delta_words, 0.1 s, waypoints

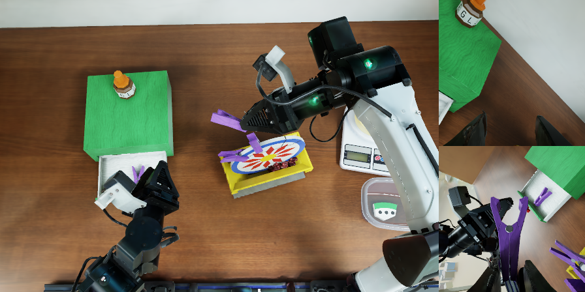R 45 593 268, -84 53 -12, 36 71 60, 12. L -137 709 214, 2 25 97, 69 -71 17, 39. Camera 906, -1 94 35, 100 1 0

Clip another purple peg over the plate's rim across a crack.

R right 118 down 43 away 30 tipaway 33 ccw 21 tipright 22 close 5 L left 27 down 39 away 5 tipnear 20 cw 8 tipleft 24 close 8
